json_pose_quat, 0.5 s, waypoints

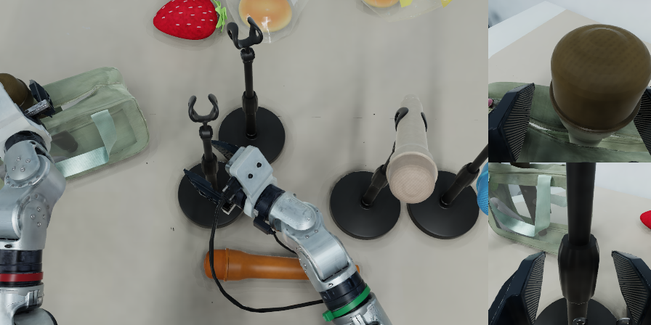R 386 112 120, 55 83 -11, 83 -56 -4, 54. L 435 379 187, 82 45 -34, 52 -84 15, 69. Camera 59 35 903, 38 2 -92, 5 -100 0
{"right": {"position": [0.386, 0.112, 0.120], "rotation": [0.326, -0.664, -0.340, -0.581], "gripper": 0.054}, "left": {"position": [0.435, 0.379, 0.187], "rotation": [0.100, -0.775, -0.265, -0.565], "gripper": 0.069}}

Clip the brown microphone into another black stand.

{"right": {"position": [0.386, 0.112, 0.122], "rotation": [0.328, -0.660, -0.340, -0.584], "gripper": 0.000}, "left": {"position": [0.438, 0.375, 0.188], "rotation": [0.091, -0.775, -0.259, -0.569], "gripper": 0.008}}
